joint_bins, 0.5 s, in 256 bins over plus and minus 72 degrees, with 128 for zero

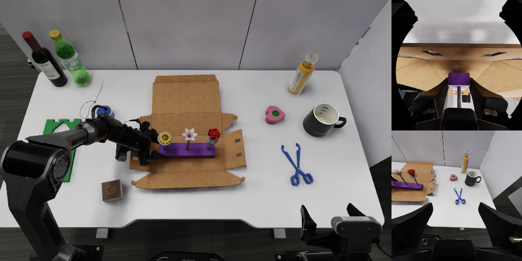R joints 4 1 -24 -4 60 -2, 115 -315 220, 86 1 -51, 4 -100 5, 99. L joints -12 115 -59 -61 45 -58, 335 103 41, 4 -64 -76, 100 7 -1, 46. Camera -7 -13 853, 45 1 -89, 2 -100 0

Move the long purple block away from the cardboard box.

128 128 128 128 128 128 255 129 127 128 124 132 131 93
